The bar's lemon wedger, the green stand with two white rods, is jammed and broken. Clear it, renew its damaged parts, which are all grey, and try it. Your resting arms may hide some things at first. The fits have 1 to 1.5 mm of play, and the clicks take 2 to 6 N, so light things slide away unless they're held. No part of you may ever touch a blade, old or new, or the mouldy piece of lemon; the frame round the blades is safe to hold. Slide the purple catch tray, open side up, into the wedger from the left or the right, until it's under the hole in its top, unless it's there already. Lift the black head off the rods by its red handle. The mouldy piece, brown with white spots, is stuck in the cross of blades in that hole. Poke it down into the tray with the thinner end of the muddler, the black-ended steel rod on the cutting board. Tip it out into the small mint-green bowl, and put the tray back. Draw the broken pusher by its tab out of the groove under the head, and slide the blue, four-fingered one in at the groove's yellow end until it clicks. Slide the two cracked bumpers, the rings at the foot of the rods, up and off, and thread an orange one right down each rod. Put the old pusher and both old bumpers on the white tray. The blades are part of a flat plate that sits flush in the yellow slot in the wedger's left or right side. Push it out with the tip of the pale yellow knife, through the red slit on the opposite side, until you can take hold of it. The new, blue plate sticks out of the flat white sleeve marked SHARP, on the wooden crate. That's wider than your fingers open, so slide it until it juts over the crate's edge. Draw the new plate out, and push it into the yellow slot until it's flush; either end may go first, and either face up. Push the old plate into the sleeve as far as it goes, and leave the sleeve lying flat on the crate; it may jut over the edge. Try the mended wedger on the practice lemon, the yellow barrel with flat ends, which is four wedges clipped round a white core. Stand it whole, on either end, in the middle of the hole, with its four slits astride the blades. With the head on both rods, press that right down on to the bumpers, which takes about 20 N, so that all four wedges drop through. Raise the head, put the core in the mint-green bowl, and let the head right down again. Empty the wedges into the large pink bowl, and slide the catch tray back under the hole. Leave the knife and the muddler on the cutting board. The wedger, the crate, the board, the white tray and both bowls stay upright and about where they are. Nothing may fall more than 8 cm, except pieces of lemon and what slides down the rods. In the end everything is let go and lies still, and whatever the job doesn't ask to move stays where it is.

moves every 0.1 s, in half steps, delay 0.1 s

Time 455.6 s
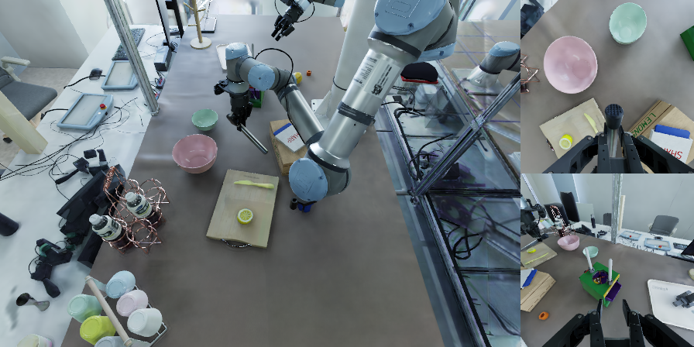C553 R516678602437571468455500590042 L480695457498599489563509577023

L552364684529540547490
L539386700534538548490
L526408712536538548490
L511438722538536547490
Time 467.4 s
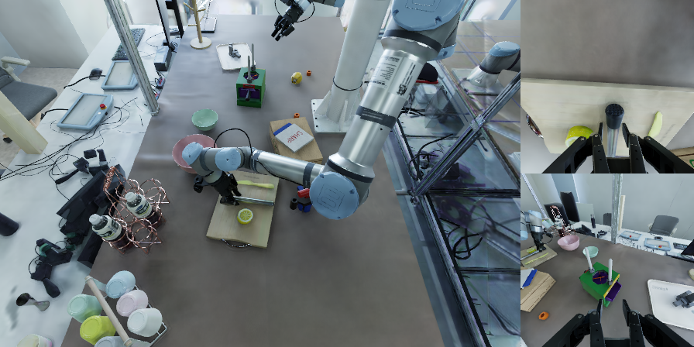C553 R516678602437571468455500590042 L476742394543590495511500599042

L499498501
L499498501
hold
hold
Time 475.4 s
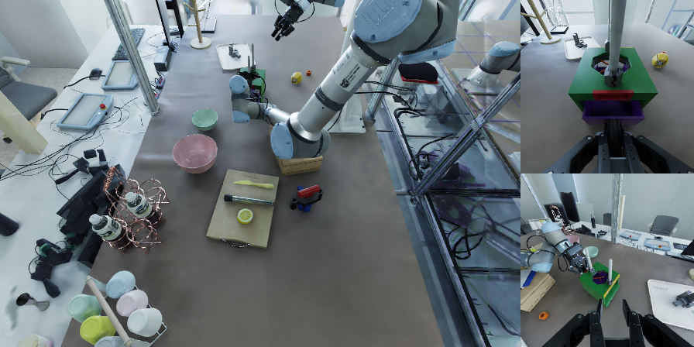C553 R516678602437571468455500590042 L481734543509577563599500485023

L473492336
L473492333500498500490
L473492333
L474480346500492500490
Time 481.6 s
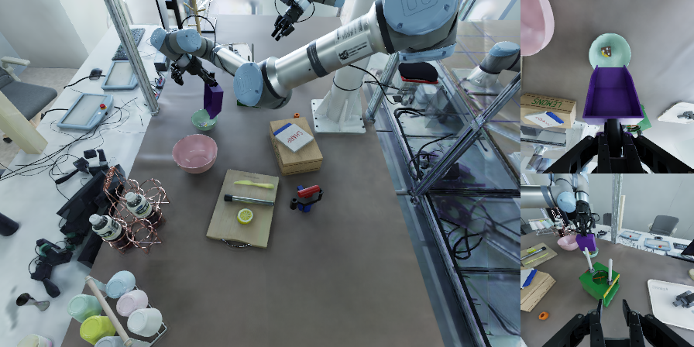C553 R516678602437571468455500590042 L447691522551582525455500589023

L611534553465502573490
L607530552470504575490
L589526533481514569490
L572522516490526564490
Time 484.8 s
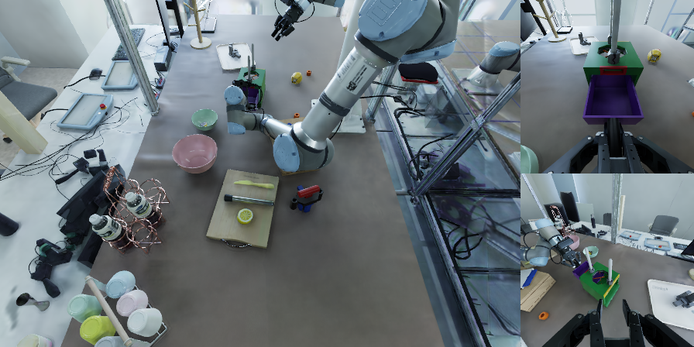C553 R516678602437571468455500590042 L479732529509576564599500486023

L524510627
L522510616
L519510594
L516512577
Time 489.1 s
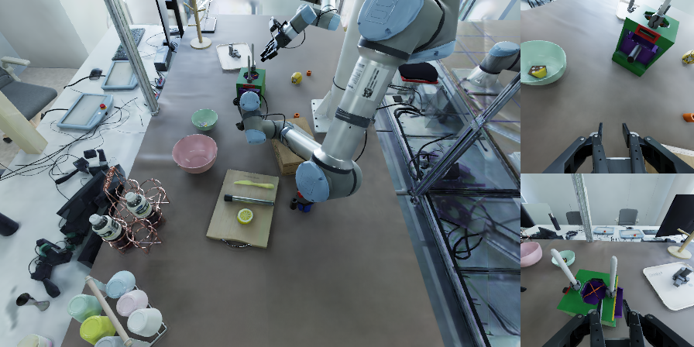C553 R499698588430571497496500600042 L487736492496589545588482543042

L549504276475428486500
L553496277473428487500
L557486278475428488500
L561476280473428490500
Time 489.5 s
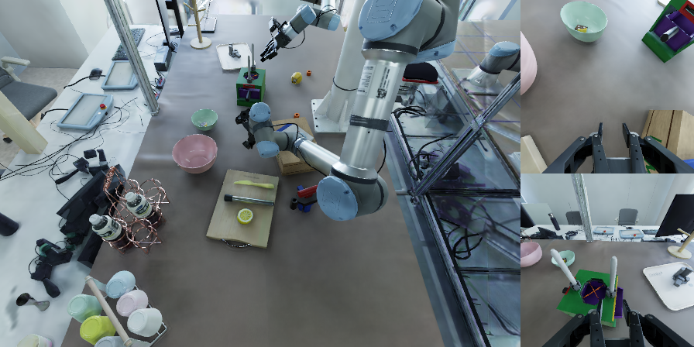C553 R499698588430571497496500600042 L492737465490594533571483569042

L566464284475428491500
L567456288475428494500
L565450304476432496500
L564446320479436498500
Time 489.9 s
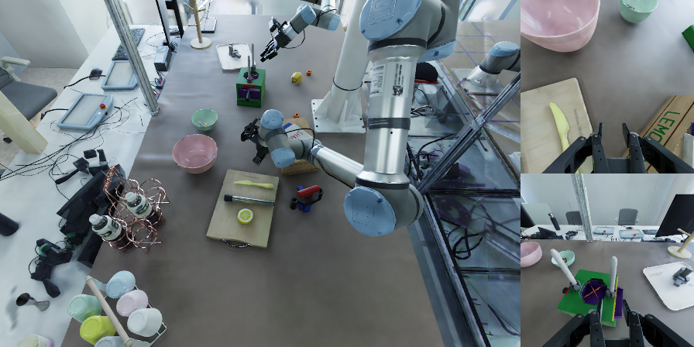C553 R499698588430571497496500600042 L500734439486597519547489588042

L558448348480444500500
L551450372484452501500
L538460404487464501500
L529468430490474501500
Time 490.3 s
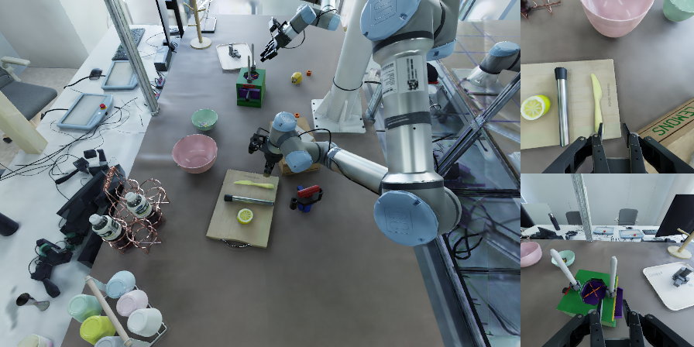C553 R499698588430571498496500600042 L507728420484598508524497597042

L519478456493484501500
L510486473496490501500
L506492486497494500500
L504496493
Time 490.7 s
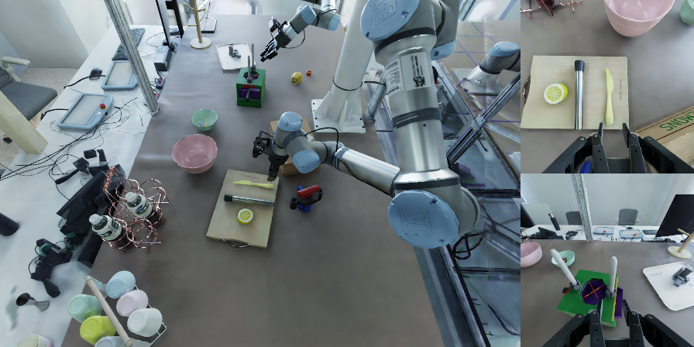C553 R499698588430571497496500600042 L509725413483598503516500599042

L501498496
hold
hold
hold
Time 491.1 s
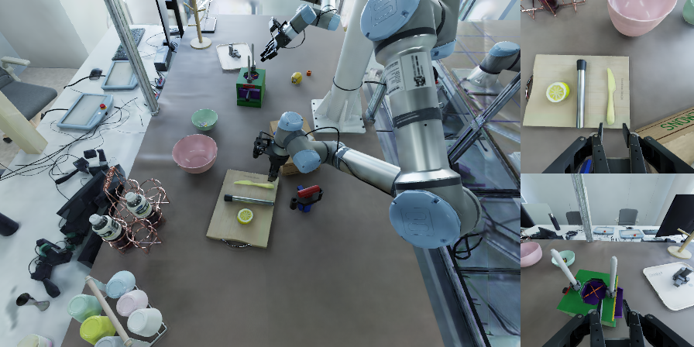C553 R499698588430571497496500600042 L510725413483599502515500599042

hold
R492508500
R482518501
R462536501
R445552501
R436560501
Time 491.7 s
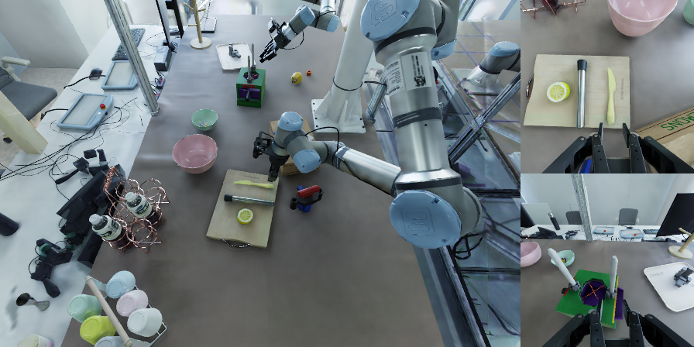C553 R497700588430571497496500600042 L510725413483599502515500599042

R431566501
R438558499
R448550501
R463534500
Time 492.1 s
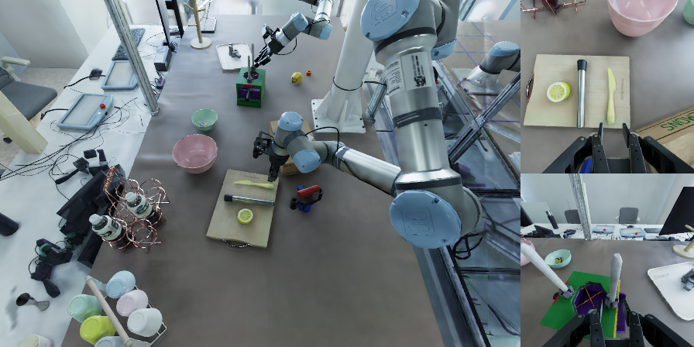C553 R490708588430571497496500600042 L510725413483599502515500599042

R477522500
R487512501500500500460
R493506501500500500460
R496502501500500500460
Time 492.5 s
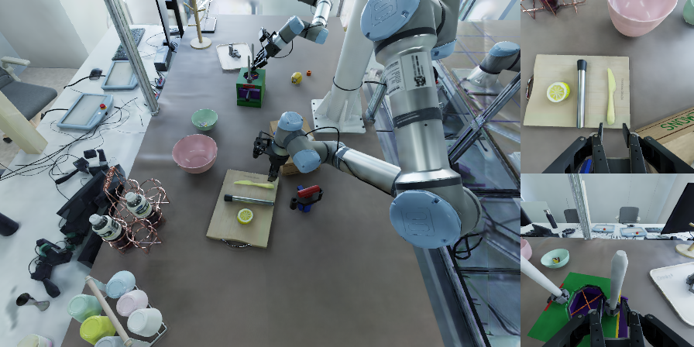C553 R487711588430571497496500600042 L510725413483599502515500599042

hold
R499500501500502500465
R500498500500500500471
R500498500500500500471
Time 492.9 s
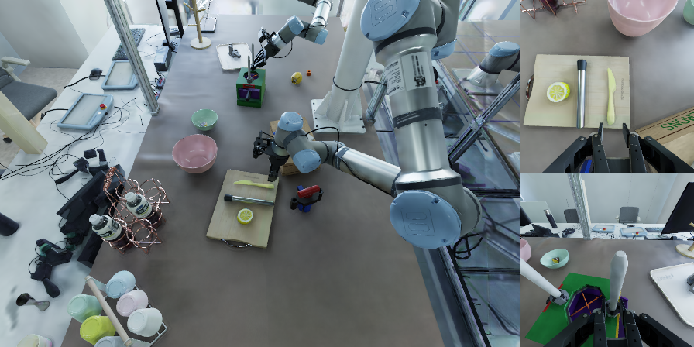C553 R486711588430571497496500600028 L510725413483599502515500599042

R500498500500500500471
R500486500
R500474500
R501438499
R501406499
R501372499
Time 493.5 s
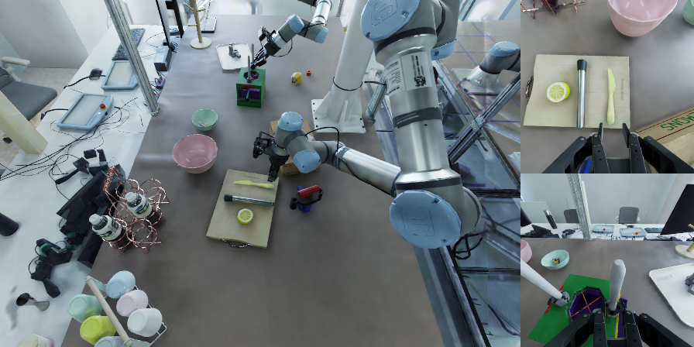C553 R486708588430571498497500600028 L510725413483599502515500599042

R501350499
R500334500
R500328500
R503338500
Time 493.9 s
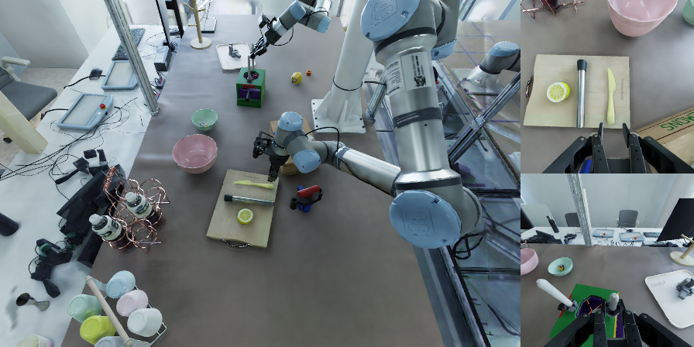C553 R486691588430571498497500600028 L510725413483599502515500599042

R504348501
R524382502
R541412502
R554444515500502500490
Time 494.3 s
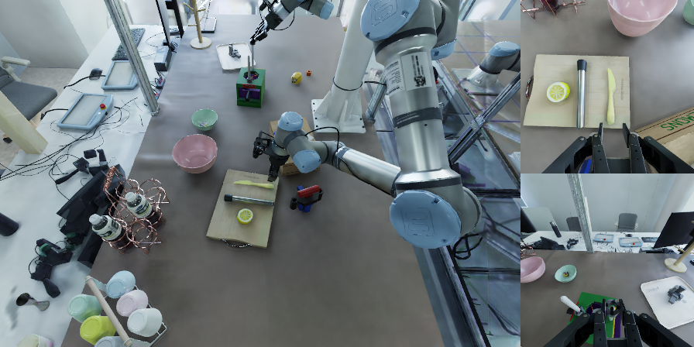C553 R487673588430571498497500600028 L510725413483599502515500599042

R562468526500504500490
R555484561500510500490
R543492595500516500490
R533498639500524500490
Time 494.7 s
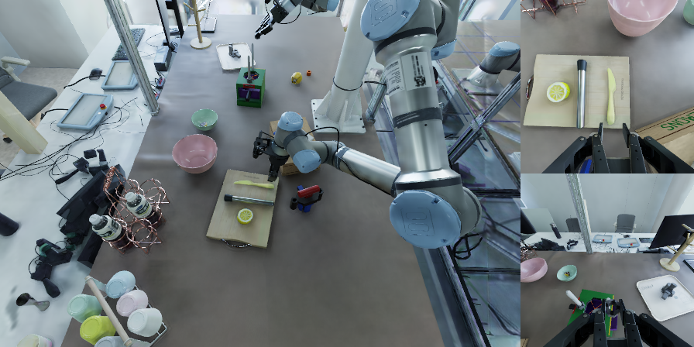C553 R493668592430571499499500600028 L510725413483599502515500599042

R527500673500528500490
R515514692500534500490
R504526704501536501490
R483556691500536500490
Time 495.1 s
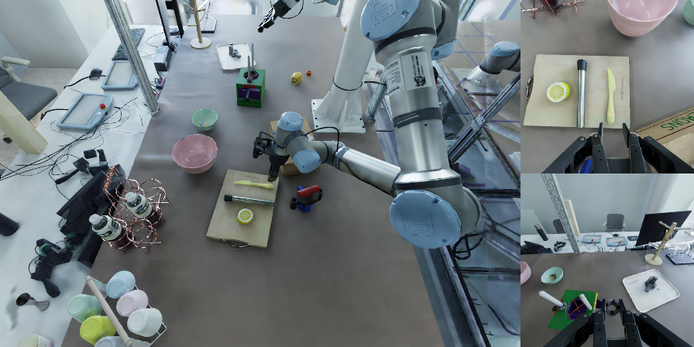C553 R497669611430571507510500600028 L510725413483599502515500599042

R465584675500534500490
R441620645500532500490
R423646621500528500490
R409668598500526500490
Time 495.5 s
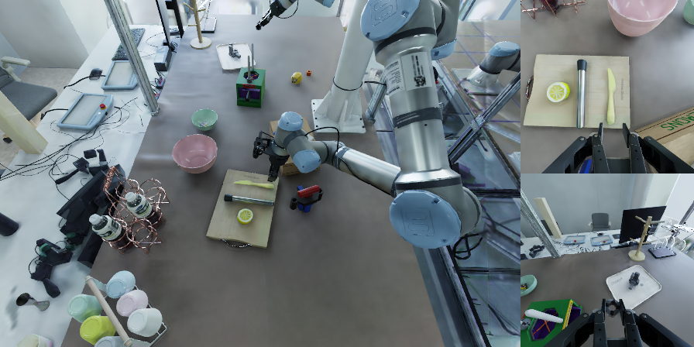C553 R493678631432571517524500597028 L510725413483599502515500599042

R400680581500524500490
R395686570499522501490
R391688563499522501490
R391688560499520501490
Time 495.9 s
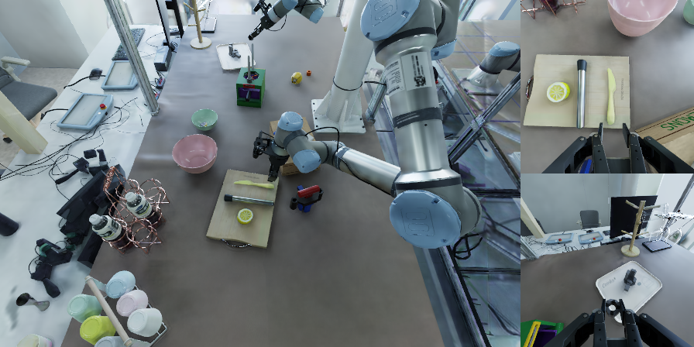C553 R481699642434571524534499594028 L510725413483599502515500599042

R389688558500520500490
R396676554500518500490
R403664550500518500490
R426644539500514500490
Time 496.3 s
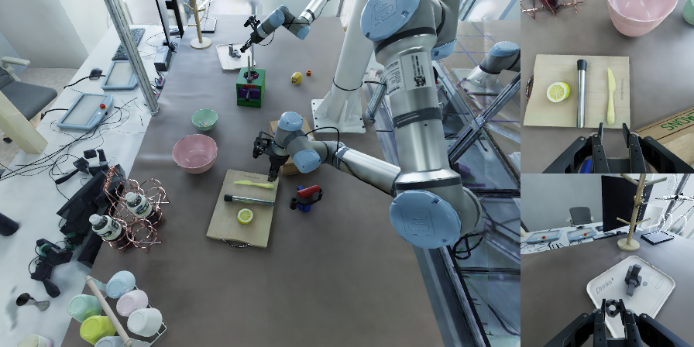C553 R468721649436571530542500591028 L510725413483599502515500599042

R445626529500510500490
R464604518500506500490
R480586511
R490566504
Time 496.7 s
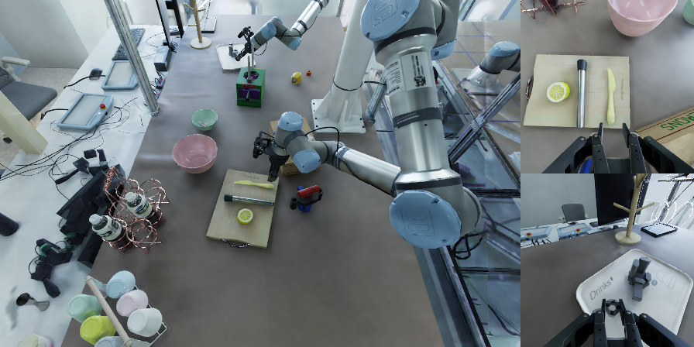C553 R461737653438571533546499589028 L510725413483599502515500599042

R496550501
R499534499
R500520497
R501512499
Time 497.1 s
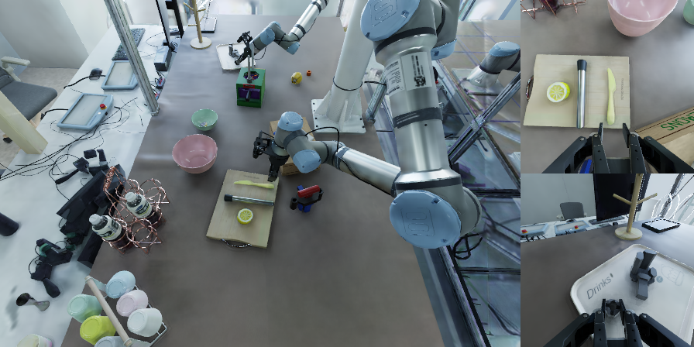C553 R460743654438571533547499588028 L510725413483599502515500599042

R501506499
R501504499
hold
hold
R501502499500500500514
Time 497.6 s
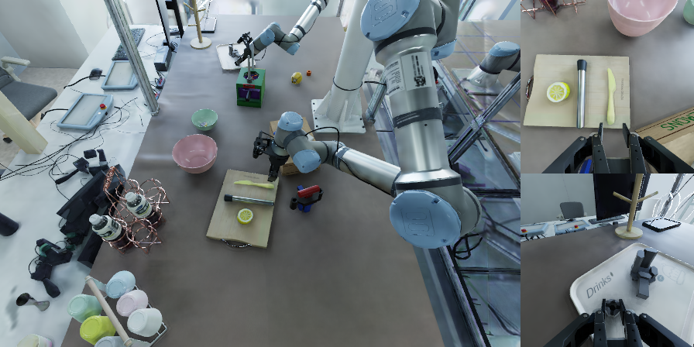C553 R460744654438571533547499588028 L510725413483599502515500599042

R501500499500500500513
R501500499500500500513
R501500499500500500513
R501500499500500500513
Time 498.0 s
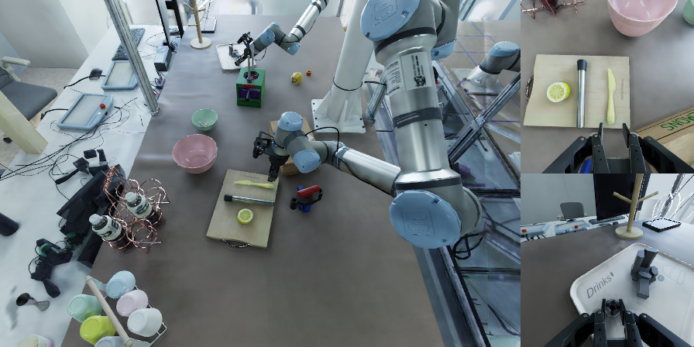C553 R460744654437571533547500589034 L510725413483599502515500599042

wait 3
R504488499
R510478496
R526452486
R540428478
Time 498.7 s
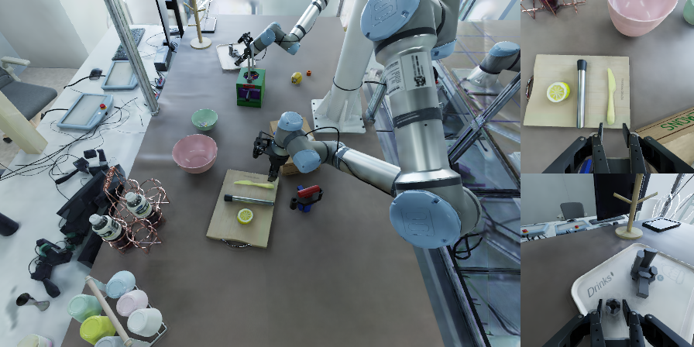C553 R460743653437571533547500588041 L510725413483599502515500599042

R563406458500494500500
R578394443500488500500
R598384420500480500500
R614380402500474500500
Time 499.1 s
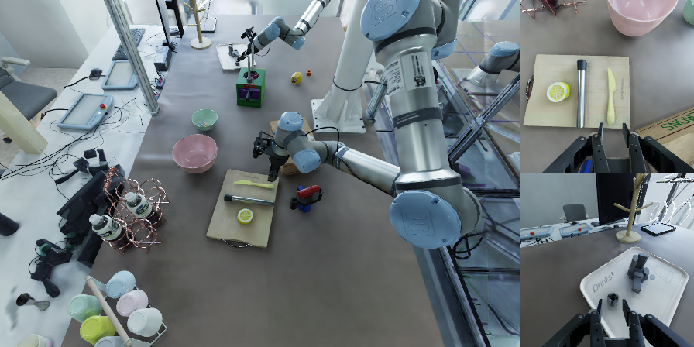C553 R467733649437571532545500589041 L510725413483599502515500599042

R624378389500468500500
R631376382500464500500
R630378372500462500500
R627380364500460500500
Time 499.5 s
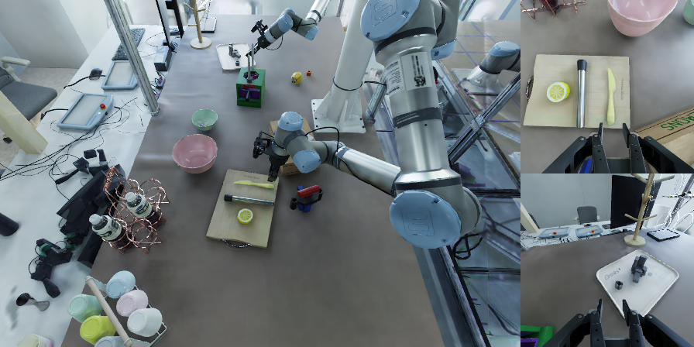C553 R481719636433570524534500594041 L510725413483599502515500599042

R612390348500458500500
R598400334500456500500
R574416315500454500500
R553430302500452500500
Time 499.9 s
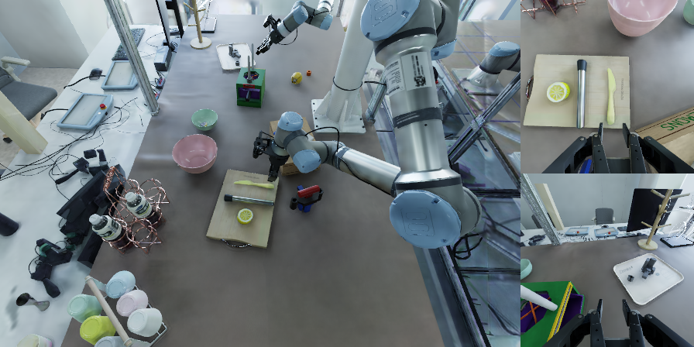C553 R495705618430570512517500599041 L510725413483599502515500599042

R527450291500452500500
R506466284500452500500
R491480291500456500500
R479490299501458499500
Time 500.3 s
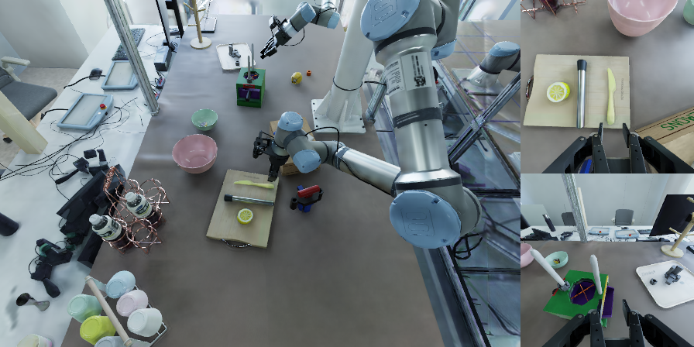C553 R499699593429571498497500600041 L510725413483599502515500599042

R476494324500464500500
R476496347500470500500
R480498385500476500500
R484498415500482500500
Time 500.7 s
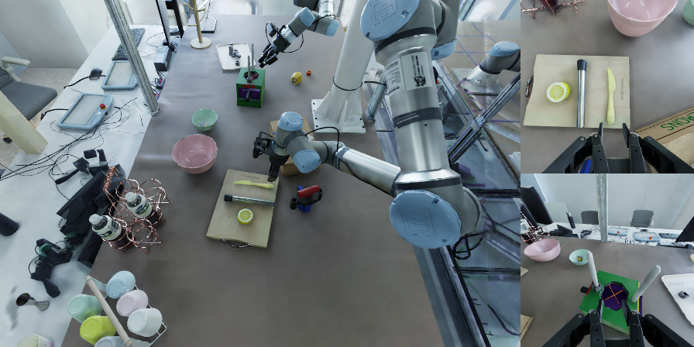C553 R497698572431571487482500598041 L510725413483599502515500599042

R489500446500488500500
R493500467500494500500
R496500484
R497500491
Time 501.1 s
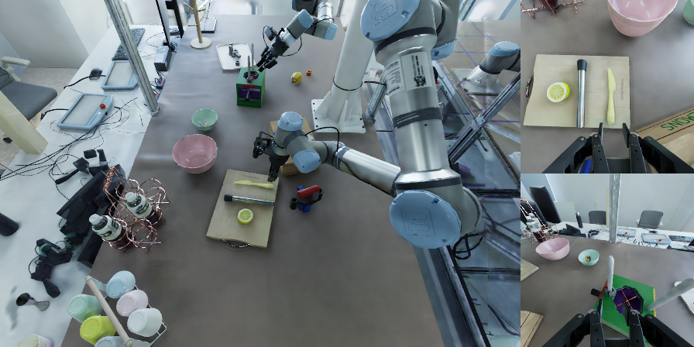C553 R496698564431571483476500597041 L510725413483599502515500599042

R497500497
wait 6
R492510497
R482520496
R465538490
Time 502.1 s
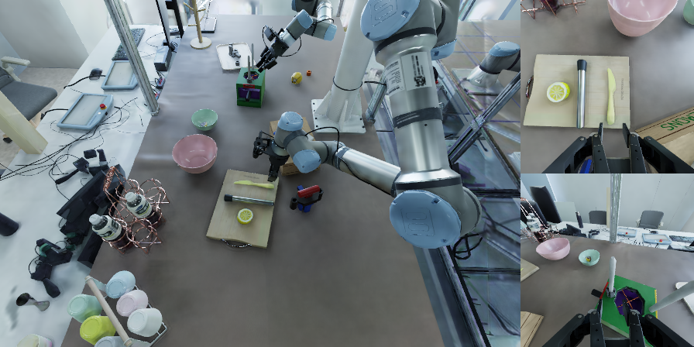C553 R495698563431571483476500597041 L510725413483599502515500599042

R448552487
R438562482
R432568482
R441560485
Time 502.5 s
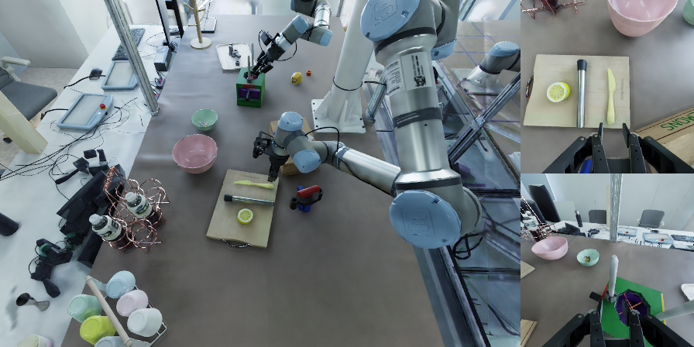C553 R490704562431571483476500597041 L510725413483599502515500599042

R451550487
R466534491
R480520494
R489510497500500500460
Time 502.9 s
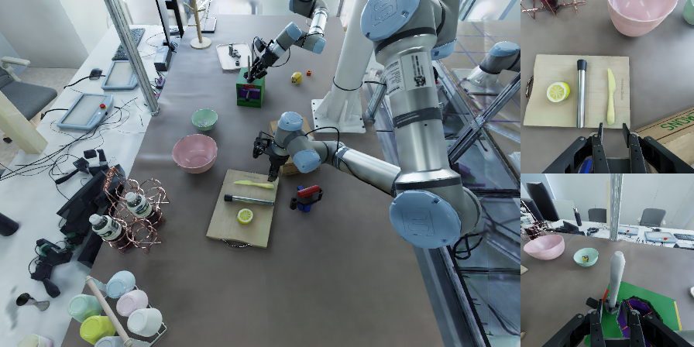C553 R483710560431571483476500597041 L510725413483599502515500599042

R494504497500500500460
R499502499500500500460
hold
R500500500500500500466
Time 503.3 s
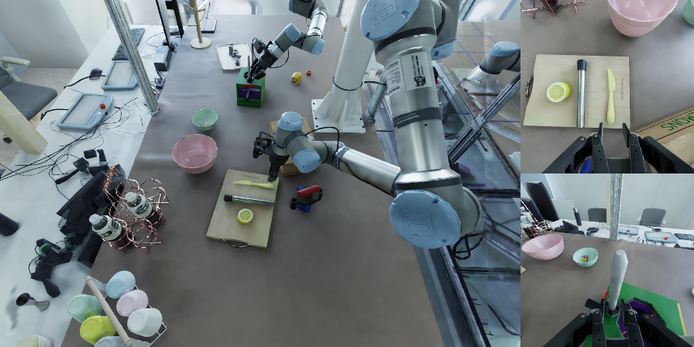C553 R482711560431571483476500597032 L510725413483599502515500599042

R500500500500500500471
R500500500500500500471
R500500500500500500471
R500486500
R500474500
R500438500
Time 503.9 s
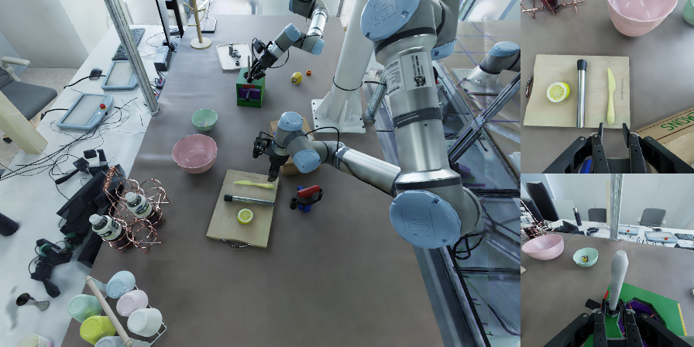C553 R482711560431571483476500597029 L510725413483599502515500599042

R500404500
R500372500
R500348500
R500334500
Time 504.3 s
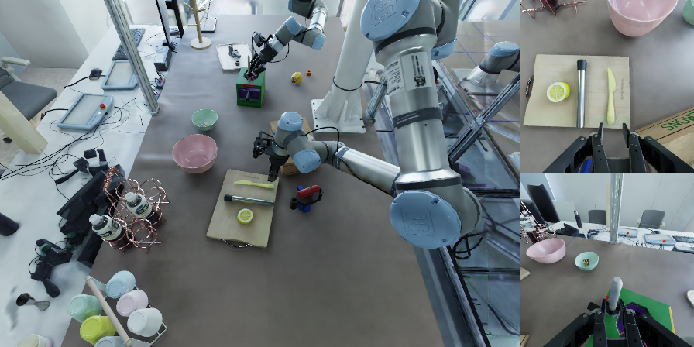C553 R482701560431571483476500597029 L510725413483599502515500599042

R501326501
R501336501
R504348501
R523382506
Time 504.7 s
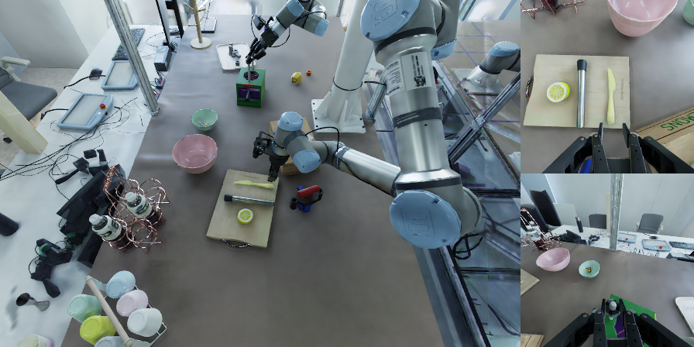C553 R482681560432571483476500597029 L510725413483599502515500599042

R539412512
R558448530
R569478547500504500490
R570504588500510497490
